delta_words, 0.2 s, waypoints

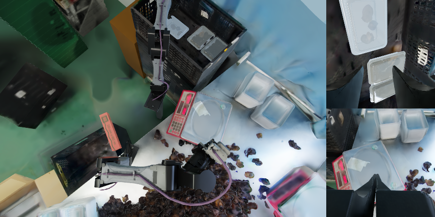R 187 644 26, 67 27 69, 72 0 -70, 0. L 56 842 789, 11 86 50, 64 -45 62, 44. Camera 1058, 0 97 23, 100 0 0

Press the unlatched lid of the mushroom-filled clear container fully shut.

R right 0 tipaway 0 L left 6 up 14 near 7 tipaway 3 ccw 5 tipleft 6 open 1
